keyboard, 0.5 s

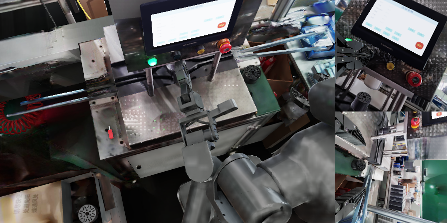R 482 839 463, -50 26 82, 85 -1 53, 105. L 40 714 451, -24 -13 96, 42 88 22, 0. Camera 1423, 0 93 38, 100 0 0

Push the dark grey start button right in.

L> d1 w1 i14 e8 l56
